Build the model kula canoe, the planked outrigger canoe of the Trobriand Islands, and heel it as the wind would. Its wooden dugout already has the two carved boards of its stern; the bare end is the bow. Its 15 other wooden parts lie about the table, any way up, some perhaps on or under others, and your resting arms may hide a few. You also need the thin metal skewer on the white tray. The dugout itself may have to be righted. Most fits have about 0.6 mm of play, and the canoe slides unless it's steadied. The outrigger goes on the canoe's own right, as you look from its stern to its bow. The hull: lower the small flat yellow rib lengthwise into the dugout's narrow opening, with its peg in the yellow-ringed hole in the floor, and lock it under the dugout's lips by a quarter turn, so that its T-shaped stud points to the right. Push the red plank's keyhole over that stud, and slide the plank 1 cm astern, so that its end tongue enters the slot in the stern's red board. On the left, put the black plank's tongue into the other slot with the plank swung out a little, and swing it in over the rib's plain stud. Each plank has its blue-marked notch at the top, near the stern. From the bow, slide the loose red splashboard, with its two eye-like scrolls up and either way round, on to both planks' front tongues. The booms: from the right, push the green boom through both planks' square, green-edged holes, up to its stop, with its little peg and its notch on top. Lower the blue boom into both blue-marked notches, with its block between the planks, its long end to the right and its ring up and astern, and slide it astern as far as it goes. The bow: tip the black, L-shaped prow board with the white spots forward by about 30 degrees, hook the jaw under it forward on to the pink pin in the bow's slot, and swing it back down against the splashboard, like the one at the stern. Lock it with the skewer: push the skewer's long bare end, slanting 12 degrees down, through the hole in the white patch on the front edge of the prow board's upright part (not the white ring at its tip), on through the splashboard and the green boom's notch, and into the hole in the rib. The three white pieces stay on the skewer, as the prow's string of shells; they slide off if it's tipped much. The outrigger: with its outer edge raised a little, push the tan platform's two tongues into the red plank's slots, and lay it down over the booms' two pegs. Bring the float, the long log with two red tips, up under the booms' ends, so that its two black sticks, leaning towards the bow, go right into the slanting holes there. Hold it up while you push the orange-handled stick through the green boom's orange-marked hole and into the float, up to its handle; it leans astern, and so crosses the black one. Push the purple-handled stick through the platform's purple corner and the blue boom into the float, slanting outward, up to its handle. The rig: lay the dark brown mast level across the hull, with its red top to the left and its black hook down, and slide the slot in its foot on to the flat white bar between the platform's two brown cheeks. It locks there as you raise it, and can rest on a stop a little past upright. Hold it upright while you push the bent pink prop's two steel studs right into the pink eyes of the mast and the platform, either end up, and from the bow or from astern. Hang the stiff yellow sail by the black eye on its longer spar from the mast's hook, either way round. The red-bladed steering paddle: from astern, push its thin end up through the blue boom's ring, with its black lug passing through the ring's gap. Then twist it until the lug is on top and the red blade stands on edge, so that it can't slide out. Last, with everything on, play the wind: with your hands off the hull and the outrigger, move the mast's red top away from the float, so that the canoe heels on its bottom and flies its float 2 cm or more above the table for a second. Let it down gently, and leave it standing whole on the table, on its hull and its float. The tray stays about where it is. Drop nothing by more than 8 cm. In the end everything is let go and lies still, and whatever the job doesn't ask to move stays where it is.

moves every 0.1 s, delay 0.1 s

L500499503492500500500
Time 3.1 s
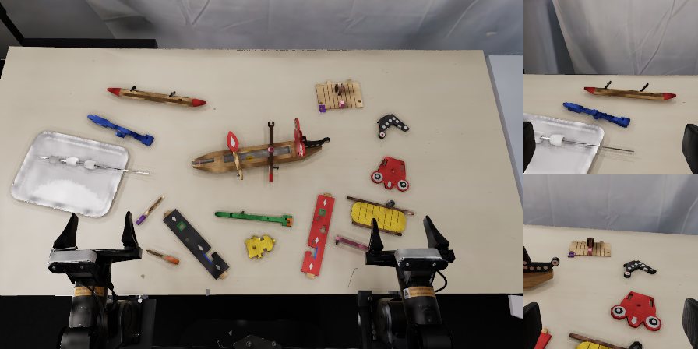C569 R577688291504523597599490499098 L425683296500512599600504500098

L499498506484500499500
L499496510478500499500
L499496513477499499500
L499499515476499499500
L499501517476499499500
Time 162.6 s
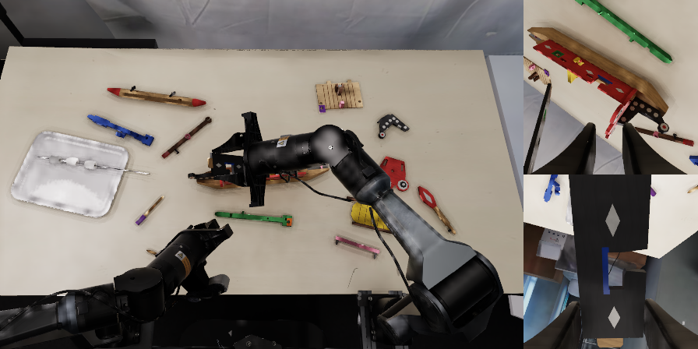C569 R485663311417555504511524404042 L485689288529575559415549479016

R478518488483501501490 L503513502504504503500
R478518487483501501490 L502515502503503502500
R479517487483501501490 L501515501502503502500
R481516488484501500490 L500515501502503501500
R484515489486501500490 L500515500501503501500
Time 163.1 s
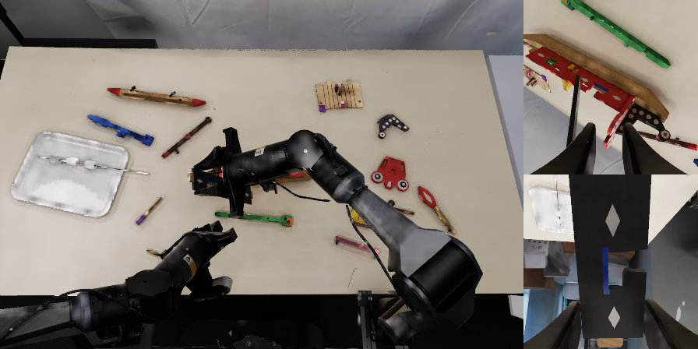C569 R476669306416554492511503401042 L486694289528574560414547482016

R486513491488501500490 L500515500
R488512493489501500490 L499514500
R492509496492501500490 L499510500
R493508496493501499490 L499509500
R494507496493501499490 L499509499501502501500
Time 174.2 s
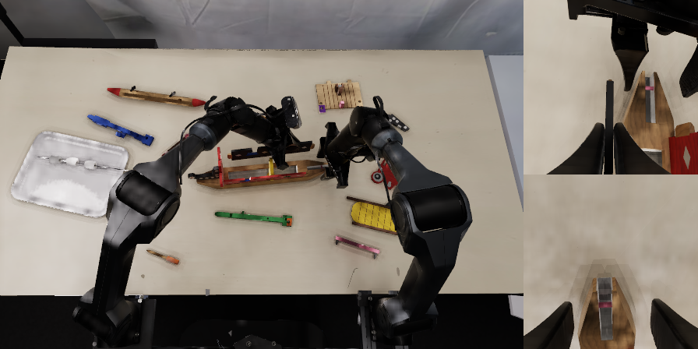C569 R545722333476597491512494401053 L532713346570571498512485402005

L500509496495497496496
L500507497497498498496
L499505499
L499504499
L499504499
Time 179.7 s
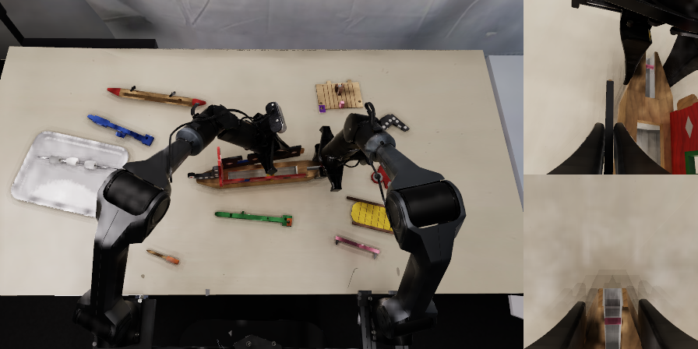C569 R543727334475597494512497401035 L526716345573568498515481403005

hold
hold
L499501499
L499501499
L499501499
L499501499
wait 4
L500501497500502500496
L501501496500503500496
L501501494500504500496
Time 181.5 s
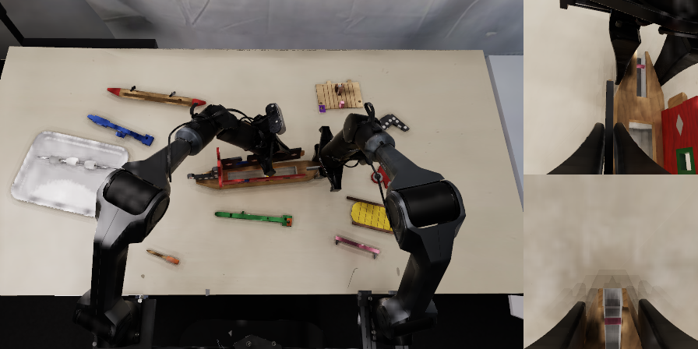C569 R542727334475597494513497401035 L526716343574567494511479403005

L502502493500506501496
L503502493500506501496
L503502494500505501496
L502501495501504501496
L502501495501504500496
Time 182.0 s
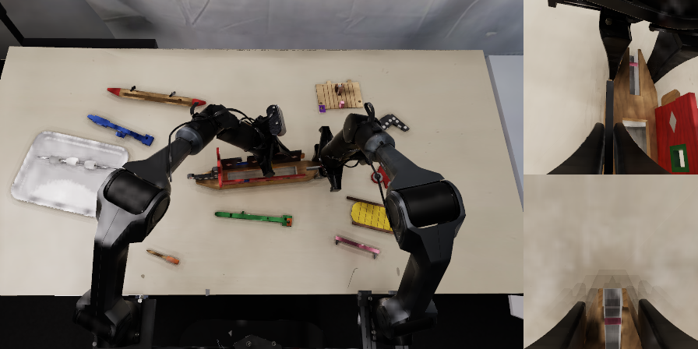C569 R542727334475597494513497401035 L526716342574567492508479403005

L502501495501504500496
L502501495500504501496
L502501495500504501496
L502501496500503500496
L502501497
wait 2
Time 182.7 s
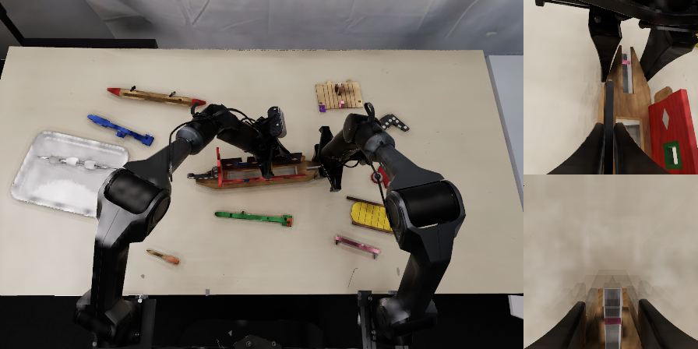C569 R542727334475597494513497401035 L526716340573567489505479402005

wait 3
R500500500500500500514 L501500501501500500514
R500500500500500500511 L501500501501500500513
R500500500500499500509 L501500501500500500508
R497500499500497500500 L501499502
R496500498500496500500 L501498502
R496499498501496500500 L501497501
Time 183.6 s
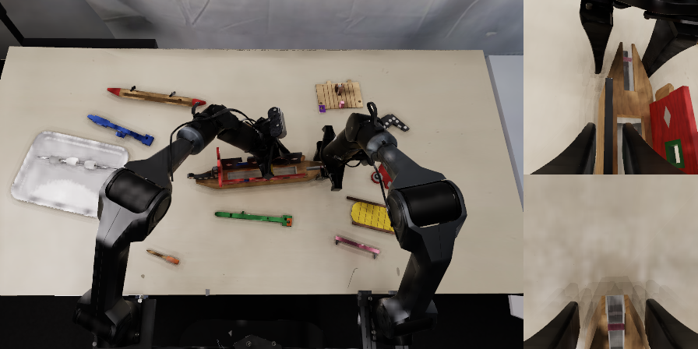C569 R544727334475597494509496400045 L526717340573567489505479402016

R501486499501497500500 L498484503
R506472500 L495471506
R518466505502502498512 L494468499504501503500
R529464510504506497512 L492469492508503506500
R531471511505508496506 L493476489509504506500
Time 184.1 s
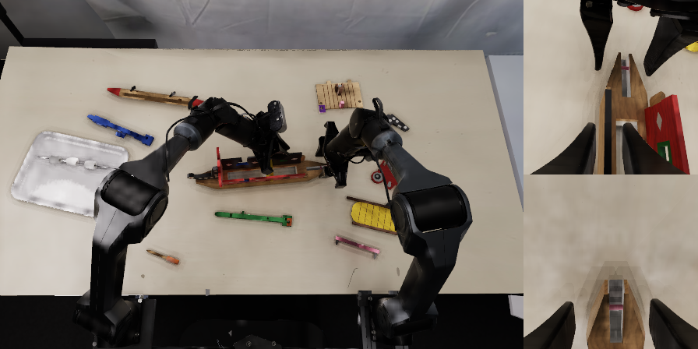C569 R546721335475597495511498401053 L525710341572569490504481402016

R534475511505509495515 L494484484509505507500
R537476511506510495515 L494490481509506508500
R540476512506511495507 L493490481511506509500
R529482508505508496500 L495493488508503506500
R531488504502508495514 L495492490509503506500
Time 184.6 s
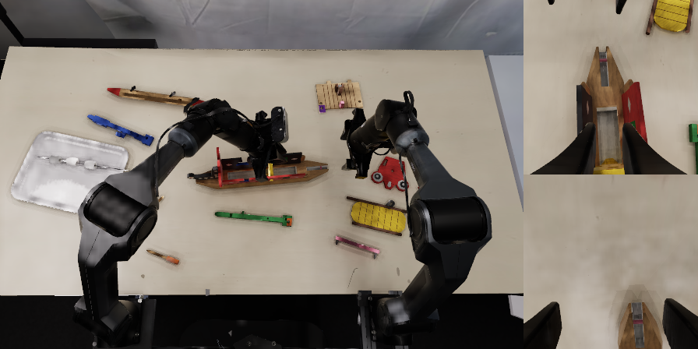C569 R560713340481598505498505400070 L523703334563577492496493400016

R536492501501510495514 L493491489510503506500
R543494501501512494506 L492489487512504507500
R545500496498512494512 L491487486514505507500
R543508491496512494512 L491486487514505506500
R542514487494512494506 L491486487514505506500
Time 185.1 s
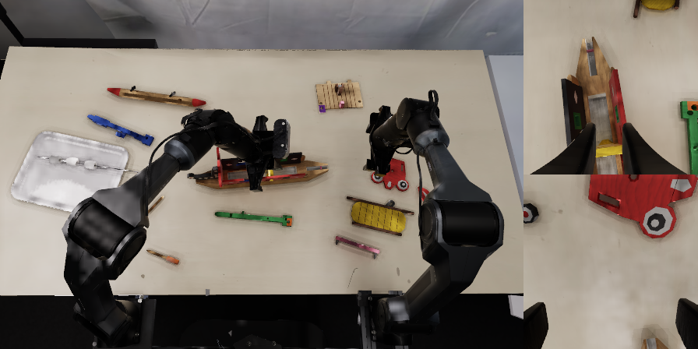C569 R574712341489599508485506401092 L520699328556583499488507401016

R528512489494508496500 L494491493510503504500
R526514487494507496500 L494491494510503504500
R525514486493507497500 L493491494510503503500
R526515485494508497500 L493490493510503503500
R524514486494508497500 L495490494509503503500
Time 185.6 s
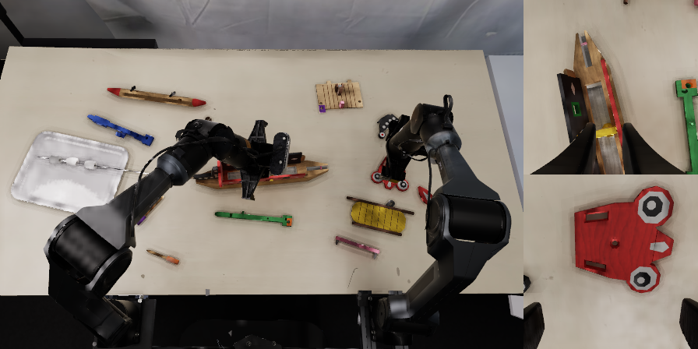C569 R586717337495600501475500403094 L516695324550586507480519404016

R520511488495506497500 L496492496508502502500
R513507492496504498500 L497495498505501501500
R507504495498502499500 L497495497506501501500
R504502497 L496493496507501501500
R503501497 L496492495508502501500
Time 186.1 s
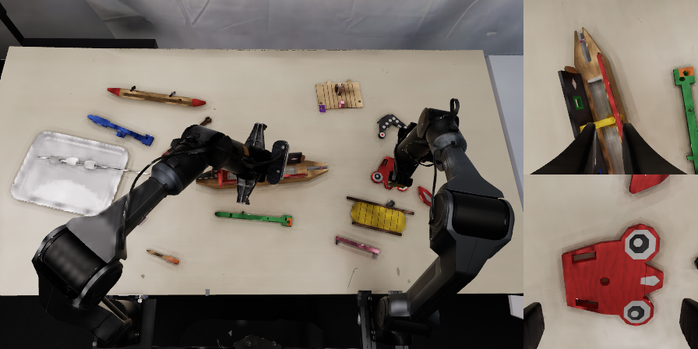C569 R591721334498600497469496405094 L514693322547588512475526407016

R503501497 L496492496508502501500
R503501497 L496493497507502501500
R503501498 L496493497507502501500
R502500499 L497493497507502501500
L499495498505501500500
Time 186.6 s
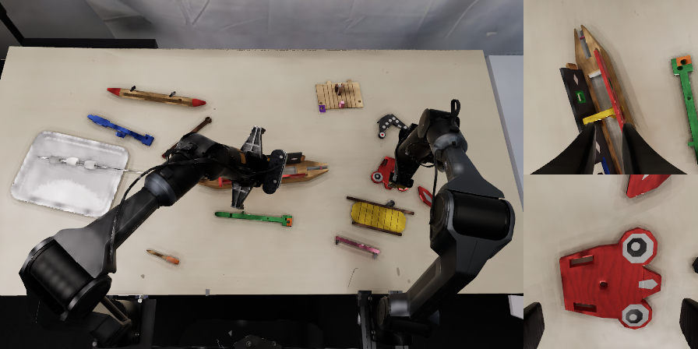C569 R591721333498600496469496405094 L512690319545588517470532410016

L500497500503500500500
L501498501
L501498501
L501498501
L502498501
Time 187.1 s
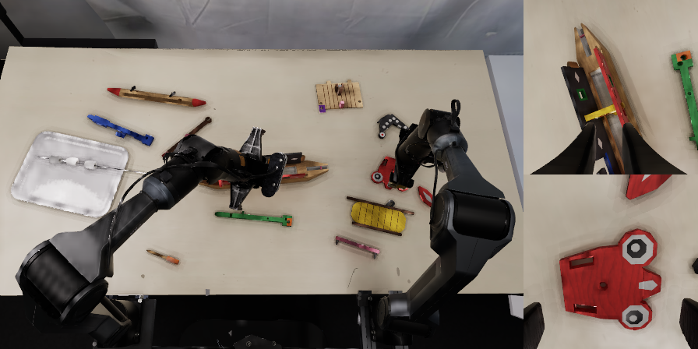C569 R592721333498600496469496405094 L512690319544588518469534411016

L502498501
hold
hold
hold
hold
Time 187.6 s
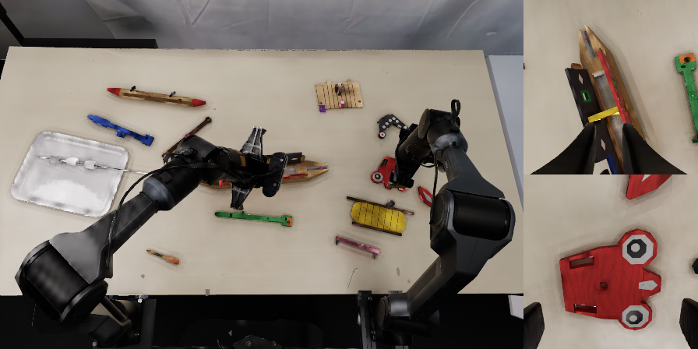C569 R592721333498600496469496405094 L513689319545587520470536412016

hold
R500512500
R499523500
R499521500
R499519500
R499518501
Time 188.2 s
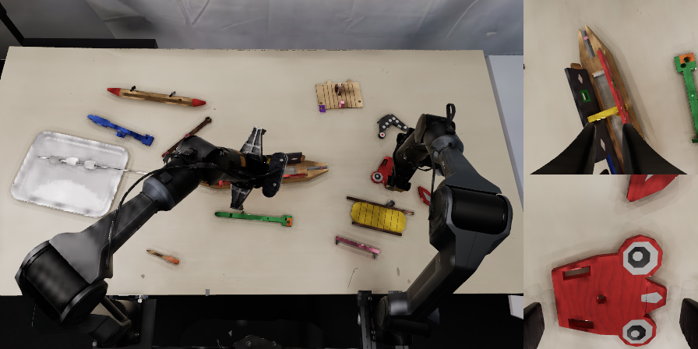C569 R592726333498600496468495405094 L512689319545587520470535412016

R499516501
R499514500
R498508500
R498504500
R498502499
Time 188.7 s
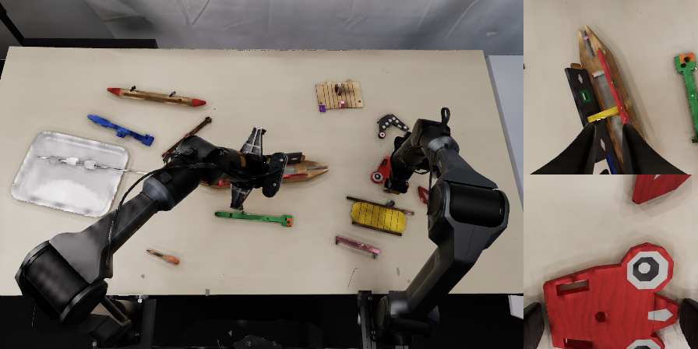C569 R592731333498600496468495405094 L512689319545587520470535412016

R498502499
R498502499
R498501500
R498501500500499500460
R498501500500500500460
R498500500500500500460
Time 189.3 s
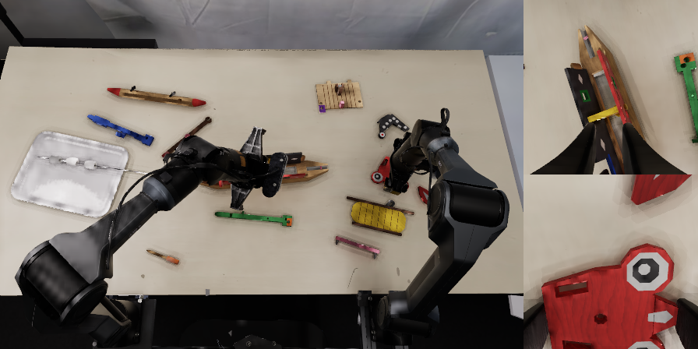C569 R592731333498600496468495405087 L512689319545587520470535412016

R499500500500500500460
R499500500500500500460
R499488500
R500476499
R500478500
R500482502
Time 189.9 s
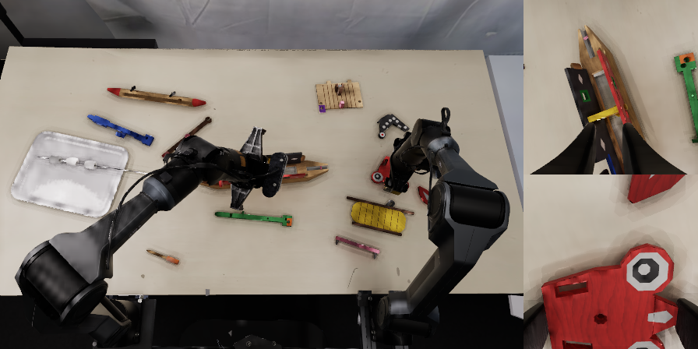C569 R592729332498600495468495405087 L512689319545587520470535412016

R501489503
R501491502
R501491502
R501491502
R501493502
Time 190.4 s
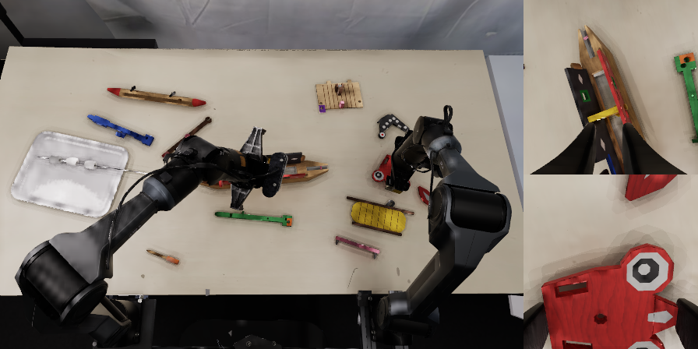C569 R591727332498600495468495405087 L512689319545587520470535412016

R501496502
R501498501
hold
hold
hold
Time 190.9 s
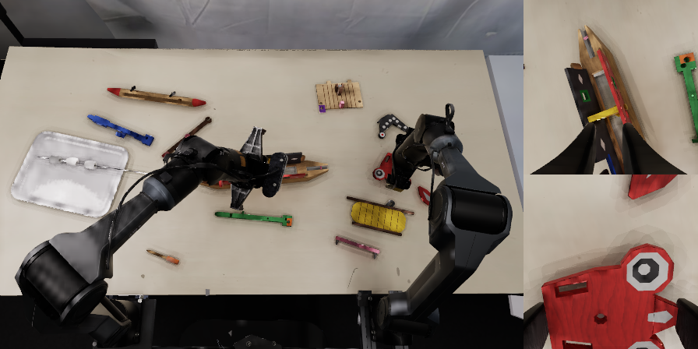C569 R591726333498600496468496405087 L512689319545587520470535412016

R486495502502496502490 L498496499
R472490504504492505490 L496493498
R461486505505489508490 L495490498
R466491503503491507490 L495492498
R466491500503491508490 L494492498
R463490499504490508490 L494490498
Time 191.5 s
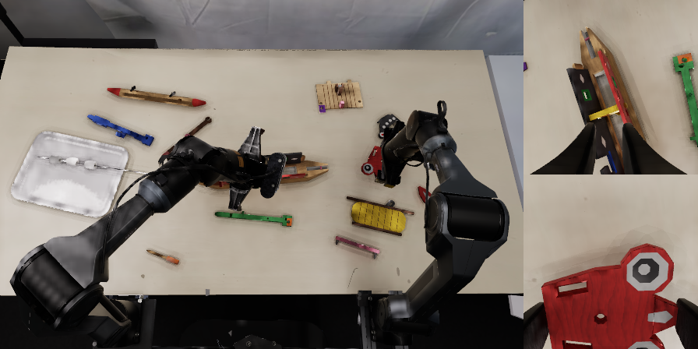C569 R582721336492600502478500403087 L512687318545587520469536412016

R458487499505488509490 L494487498
R467491498504491507490 L495489500
R467491497504491508490 L494489500
R465489496504490508490 L493488499
R459486497505489509490 L492487499
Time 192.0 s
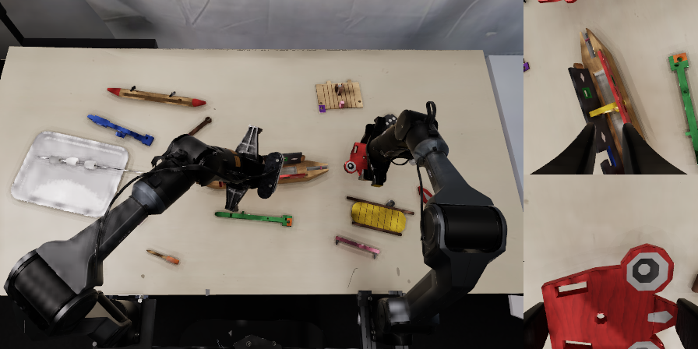C569 R569715336482598507490505401087 L510684317545587520469536412016

R469490497504492507490 L494489500
R468490495504491507490 L494490499
R465489493504490508490 L493489499
R459486493505488509490 L492488498
R470490494504491507490 L493490499
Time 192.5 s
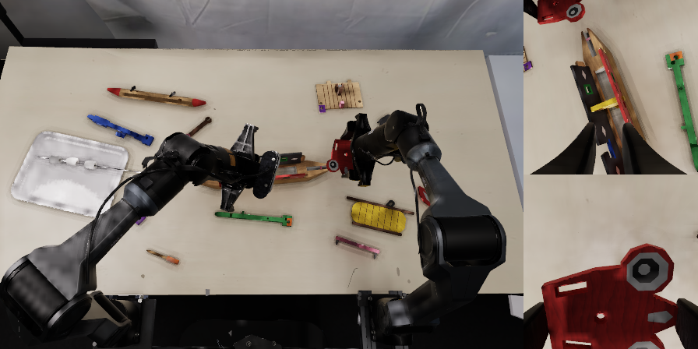C569 R555709335471595511502512401087 L508680316545587520469536412016

R469491491504491508490 L493491499501500500500
R466490488503490509490 L492490498501500501500
R460488487504489510490 L490490497502500502500
R470492491503492507490 L491493497
R470493488503491507490 L491495497502501503500
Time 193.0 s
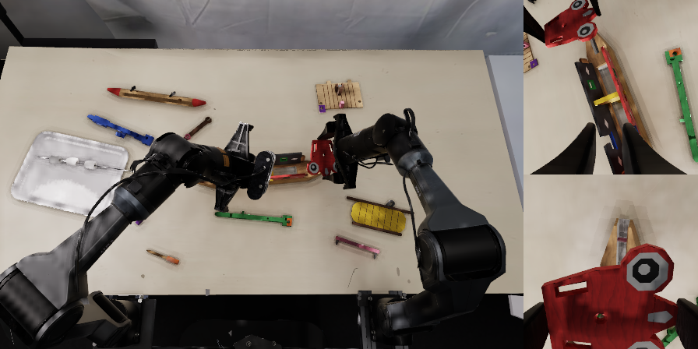C569 R542704332459591512514519403087 L506676315545587522469538413016

R467493485503490508490 L490498495503502504500
R461491482504488510490 L488499494504502505500
R470493487503492508490 L491501494502502504500
R470494486502492508490 L491503495503502505500
R468495483502491509490 L491505494505503505500
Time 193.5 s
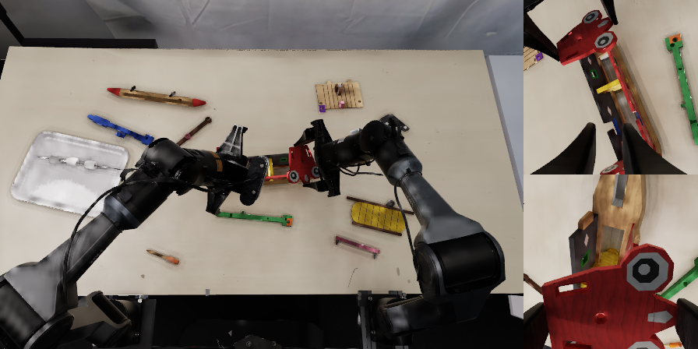C569 R529700326449585510525525406087 L502675314542587526466541416016

R463495479502489510490 L490506493507504506500
R472496483502492508490 L493504496506503504500
R472496482502492508490 L494503498507503504500
R470495479502491509490 L494504498508504505500
R465494476502490510490 L493505497509505506500
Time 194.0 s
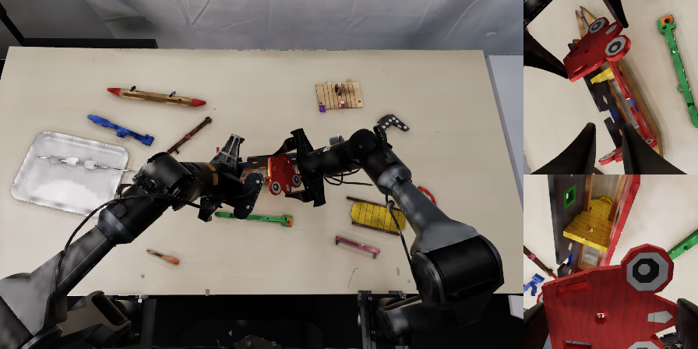C569 R517698319439579504533530411087 L499677311537588531459545421016

R473496481502492508490 L495504498507504504500
R473495480502493509490 L494505497509506505500
R472494477502492510490 L493506496512508506500
R476495481502493508490 L494505496511507505500
R477494481502494508490 L494505496513509506500
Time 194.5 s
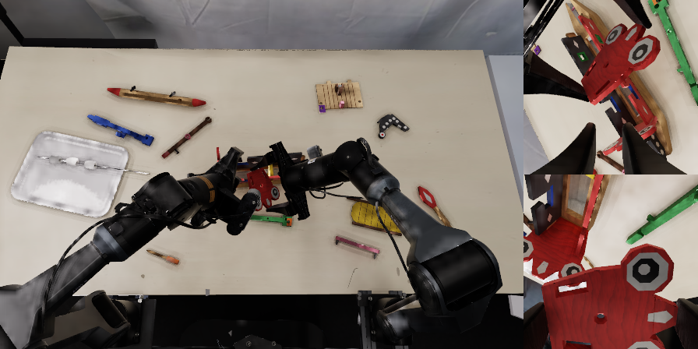C569 R506695310429571497541537416087 L496679309533586539448551431016

R477494480502494509490 L495505494515511506500
R483496486501496506490 L495506492516514507500
R491499493501498504490 L496506491517515507500
R497501499 L497506490517516507500
R499502500 L498505489517516506500
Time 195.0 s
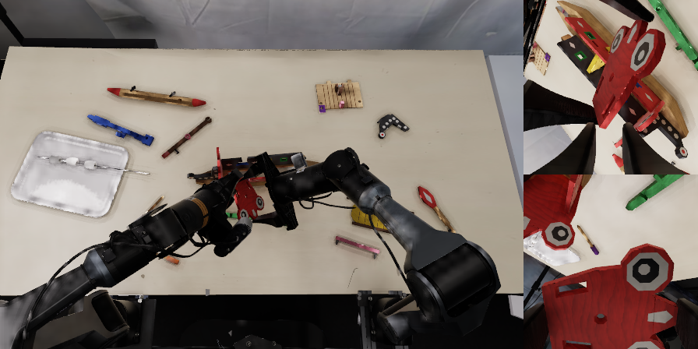C569 R499693304424565493543542420087 L493683304534580550433557453016

L500505488515516505500
R500502500 L501504488513515504500
L502503490510512503500
L502502492508510502500
L502502493507508502500
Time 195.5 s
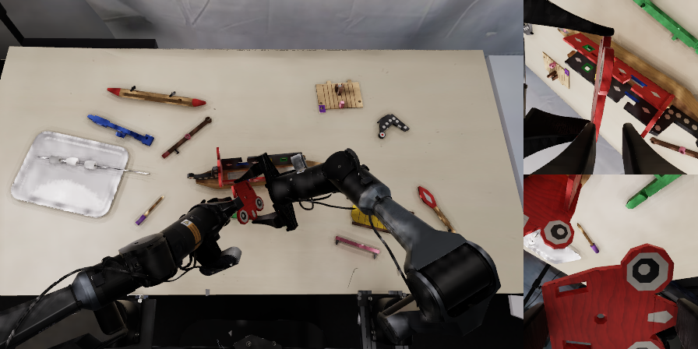C569 R499693303424564493543542420087 L493685299540573556422559479016

L502502493506508502500
L501503493506508502500
L501503494506508502500
L501502496504505501500
L502500498502503501500
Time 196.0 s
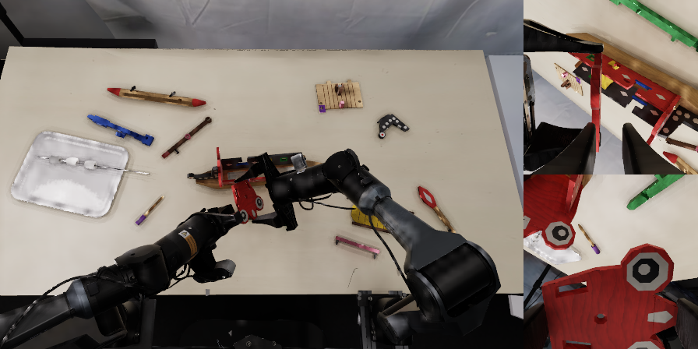C569 R499693304424564493543542420087 L493687295544569557419558492016

hold
hold
hold
L507502506501500500500
L512504510501500499500
L514505512
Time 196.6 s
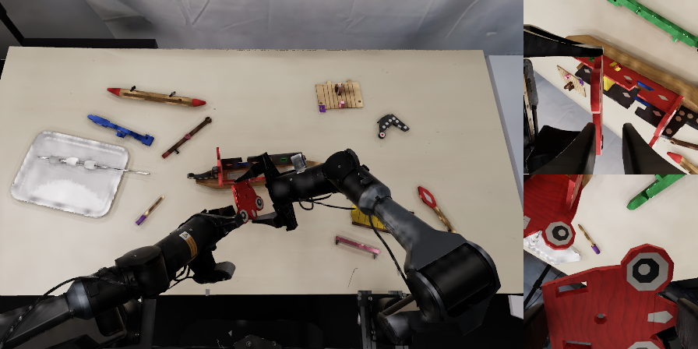C569 R499693304424564493543542420087 L494687295545569557419558494016

L512503510
L509503509
L507504509
L506504509
L506504509
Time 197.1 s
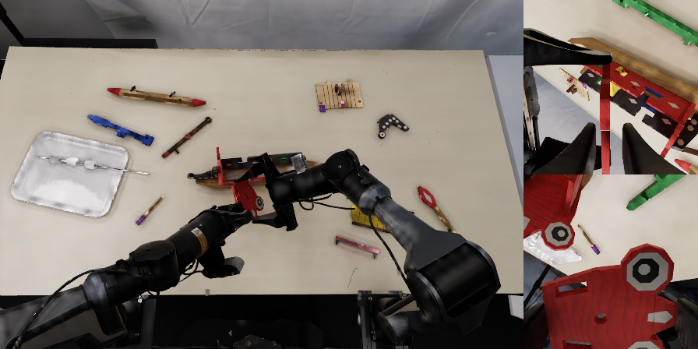C569 R499693304424564493543542420087 L497690298546568557419558495016

L505503508
L505503508
L505503508
L504502507
L503500506
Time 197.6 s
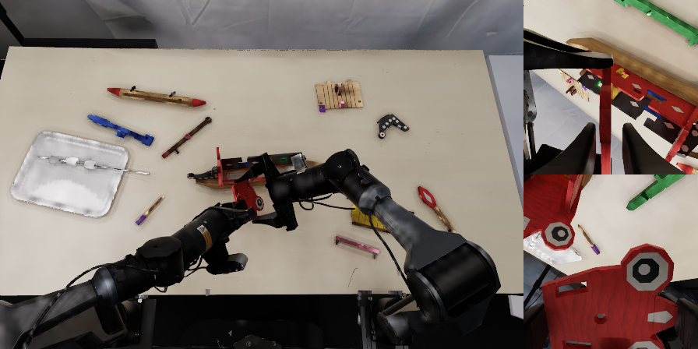C569 R499693304424564493543542420087 L499692299546568557419558495016

L502499505
L501499504
L501500504
L501500504
L501500503501499499484
L500499502501500499484
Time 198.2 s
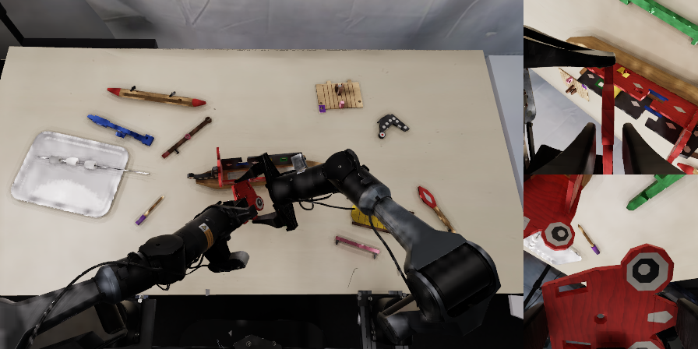C569 R499693304424564493543542420087 L499692300546568558419559495011

L500500501500500500495
L500500500500500500495
L500500500500500500495
hold
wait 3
R499500499500500500514
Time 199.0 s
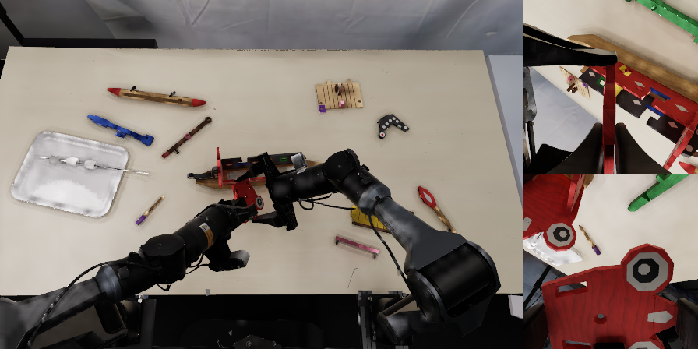C569 R499693304424564494543543420087 L499691301546567558419559495006

R500500499500500500511
R500500499500500500509
hold
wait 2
R512491501
R523482502
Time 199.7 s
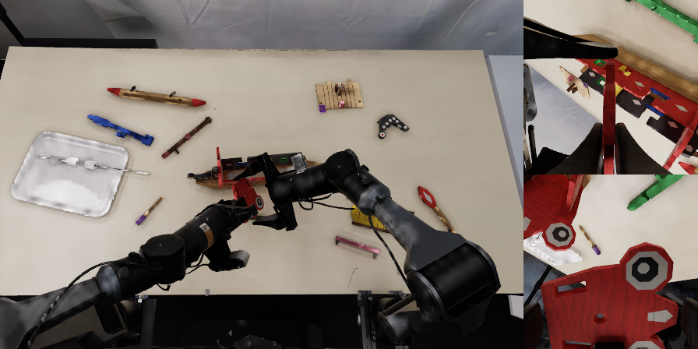C569 R499693304424564493542542420096 L499691301546567558419559495006

R525481503501500499500
R519483506502500496484 L500500502496494496495
R512484510504500494484 L501500505493488492495
R511481517506500491466 L501500507490484489495
R512478522508501488473 L499500508489482489495
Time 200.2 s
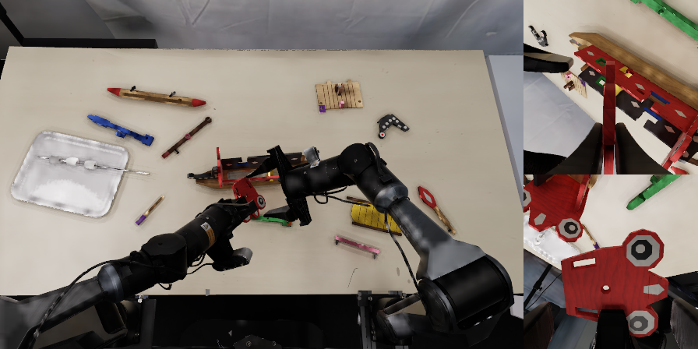C569 R505686305426567494544542421075 L500691302546568558424563486006

R514482527511503485460 L498501508490482489495
R517487530513505482467 L498501509490481489495
R515500530515504480478 L498501510490481489495
R513510531516502480493 L498500510490481489495
R508511524512502487500 L497500507494487493495
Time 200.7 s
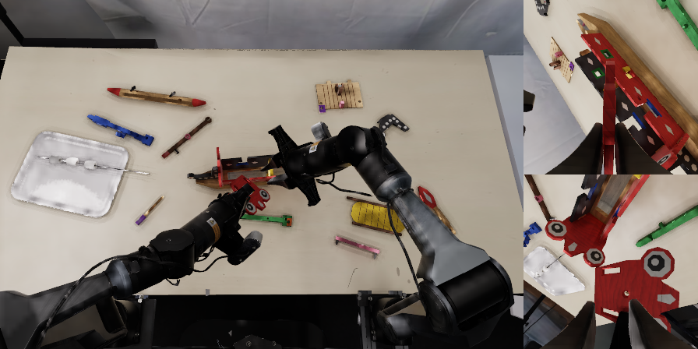C569 R510681314442581506553543426021 L501691305543569558443571459006

R504508516507502493500 L497501507494487493495
R502503511504502497500 L497501508493485491495
R501501508503501499500 L498500510492482489495
R500501508503501499500 L498499510491481488495
R500500508 L497499511492481488495
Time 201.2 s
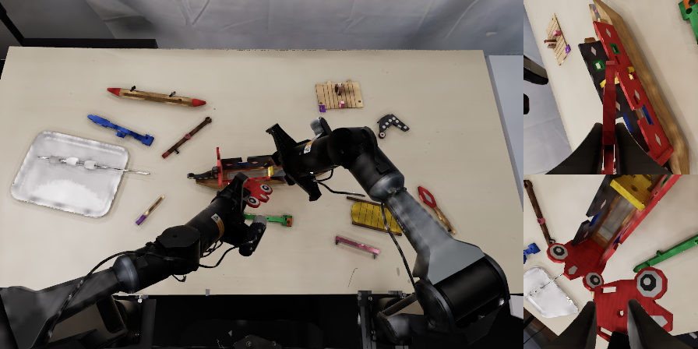C569 R511684317449585511556543429020 L502690308541569559464572441006

R500500507 L497500510492481488495
R500500504 L497500510492481488495
L497499511492481488495
L497499511492481488495
L497499511493480488495
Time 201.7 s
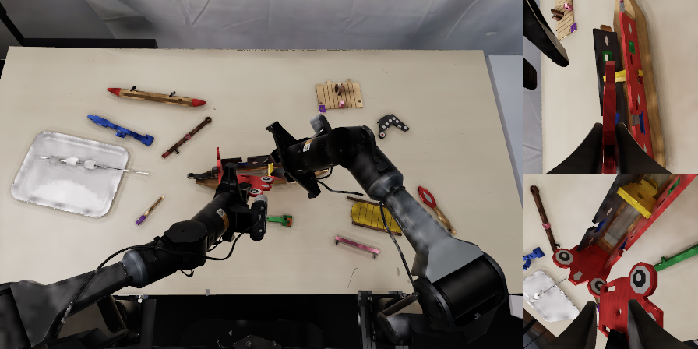C569 R511684319450586514556544430020 L502690312539569561495567426006

L497499510493480487495
L497499510493480487495
L498499510494481487495
L498499510494481487495
L498498511494481486495
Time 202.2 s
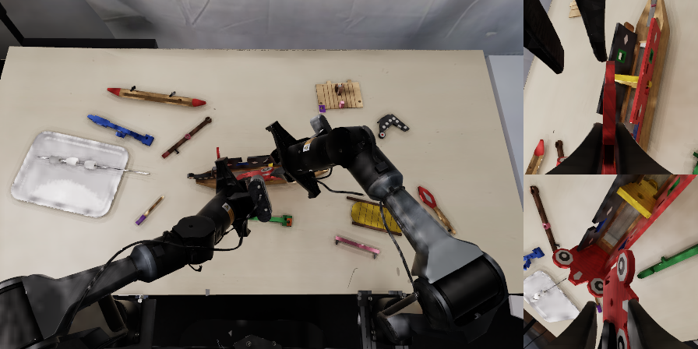C569 R511684319450586514556544430020 L502690316537569563528556422006

L498498511494481486495
L497498508497487491495
L496498505499493497495
L496499503501497501495
L496499503
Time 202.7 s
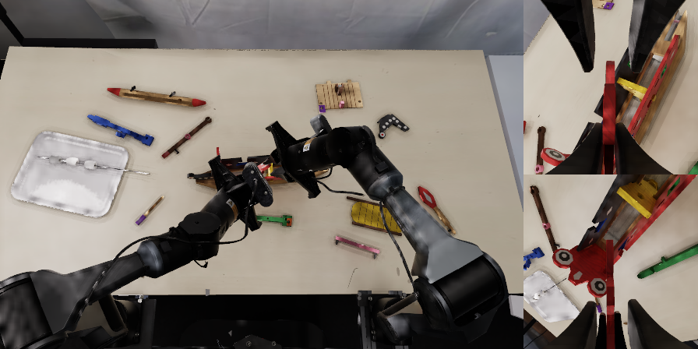C569 R511684319450586514556544430020 L502689319535568564549545425006

L496499502
L496499502
L497499502
L498499501
hold
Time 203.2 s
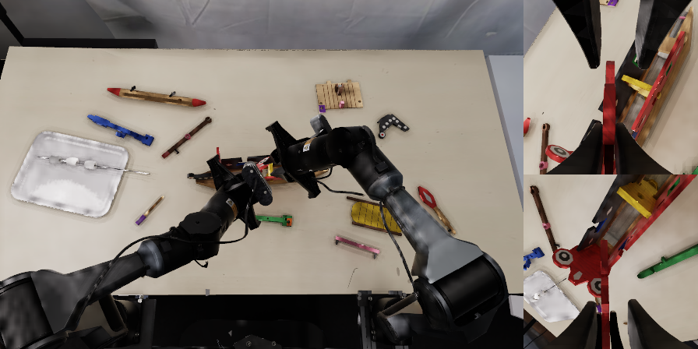C569 R511684319450586514556544430020 L501689320534568565550546426006

hold
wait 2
R495504503500500501500
R490508504501501502500
R488509505501501503500
R490507503
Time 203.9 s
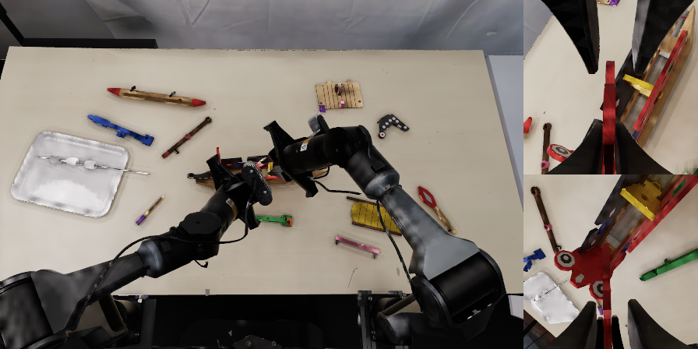C569 R510685320450585515555545430020 L501689320533568566550546427006

R493508501
R495510499
R495511499
R495511499
R497508498
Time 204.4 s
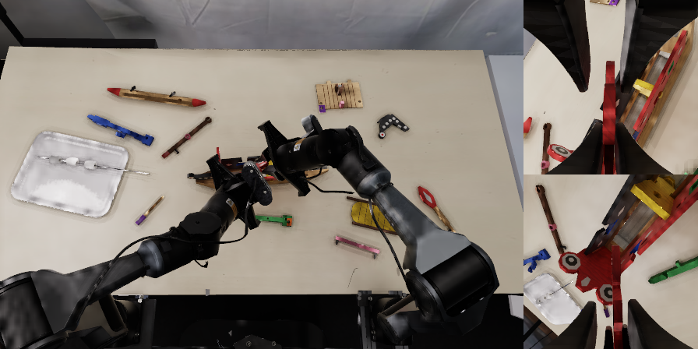C569 R507688322448584516554546430020 L501689320533568566550546427006

R497507498
R497507498
R497507498
R499505498
R500504497
